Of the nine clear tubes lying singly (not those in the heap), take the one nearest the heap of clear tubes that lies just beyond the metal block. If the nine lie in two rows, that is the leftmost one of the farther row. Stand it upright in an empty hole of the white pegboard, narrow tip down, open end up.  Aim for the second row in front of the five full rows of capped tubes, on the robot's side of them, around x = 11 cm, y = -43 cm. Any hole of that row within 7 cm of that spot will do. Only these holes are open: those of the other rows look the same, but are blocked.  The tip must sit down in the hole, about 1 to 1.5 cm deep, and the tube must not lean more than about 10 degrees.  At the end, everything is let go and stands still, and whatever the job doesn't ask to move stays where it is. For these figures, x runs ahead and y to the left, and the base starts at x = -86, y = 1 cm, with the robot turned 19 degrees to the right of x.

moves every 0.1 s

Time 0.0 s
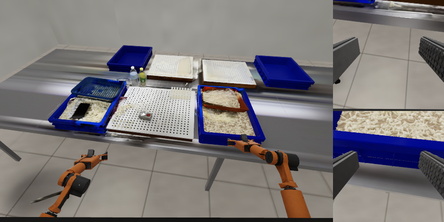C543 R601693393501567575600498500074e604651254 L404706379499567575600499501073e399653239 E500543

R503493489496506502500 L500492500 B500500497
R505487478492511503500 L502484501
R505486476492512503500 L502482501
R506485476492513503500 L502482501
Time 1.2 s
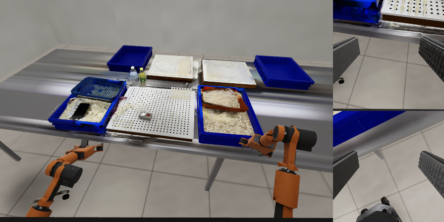C543 R608676362522590537583503445074e587646270 L403684378499567575600499502073e397653243 E500543

R506484477492512503500 L502482502
R506485476491513503500 L503481501
R503490487495507502500 L502489501
R500496499 L502498501
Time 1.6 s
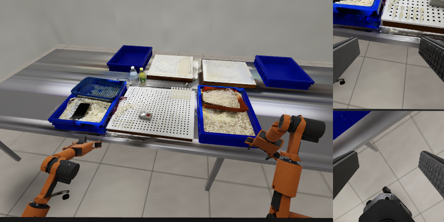C543 R610671355523594525574500433074e585643277 L403677379499566575600499502073e396653245 E500543

L502500501
L502500501
L503500501
L502500501
hold
B505501503
B510502506
B515503508
B518504509
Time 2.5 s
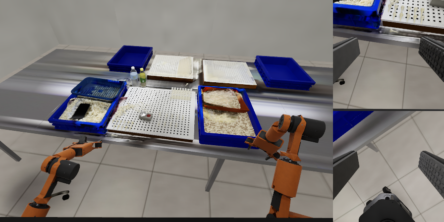C543 R610671355523594525574500433074e585643277 L404678379500566575600498502073e396653245 E500543

B519504510
B520505511
B520505511
B520505511
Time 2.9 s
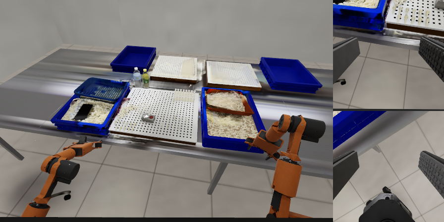C543 R610671355523594525574500433074e585643277 L404678379500566575600498502073e396653245 E500543

B520505511
B519505511
B519505511
B519505511
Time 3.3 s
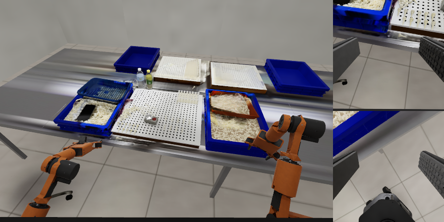C543 R610671355523594525574500433074e585643277 L404678379500566575600498502073e396653245 E500543

B519505511
B520504511
B520504511
B520504511
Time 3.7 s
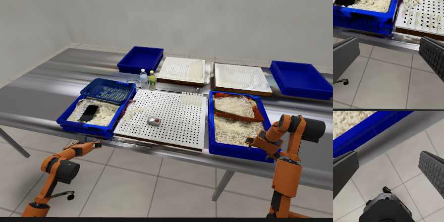C543 R610671355523594525574500433074e585643277 L404678379500566575600498502073e396653245 E500543

B520505511
B519505511
B519505511
B519505511
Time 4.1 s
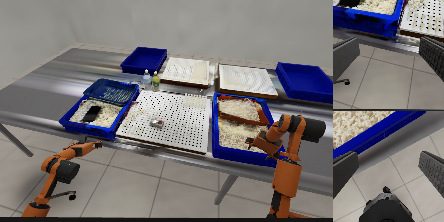C543 R610671355523594525574500433074e585643277 L404678379500566575600498502073e396653245 E500543

B519505511
B520505511
B520505511
B520505511
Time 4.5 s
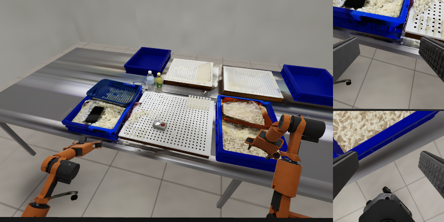C543 R610671355523594525574500433074e585643277 L404678379500566575600498502073e396653245 E500543

B520505511
B520505511
B519505511
B519505511
